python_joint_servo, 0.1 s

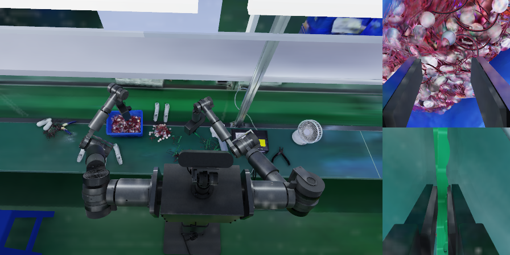R joints 157 -113 -115 -33 15 98 -14, 506 16 55, 3 3 -100, 73 -68 0, 5. L joints -132 -66 125 -86 -42 108 23, 561 467 129, 1 0 -100, -82 -58 -1, 30. Camera -174 49 1324, 49 -1 -87, 1 -100 2
right.servo_j([2.737, -1.976, -2.002, -0.575, 0.257, 1.711, -0.241])
right.gripper.move(0.005)
left.servo_j([-2.304, -1.144, 2.184, -1.496, -0.731, 1.894, 0.406])
left.gripper.move(0.030)

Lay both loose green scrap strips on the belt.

right.servo_j([2.764, -1.965, -1.986, -0.539, 0.272, 1.695, -0.254])
right.gripper.move(0.001)
left.servo_j([-2.298, -1.143, 2.185, -1.496, -0.733, 1.892, 0.409])
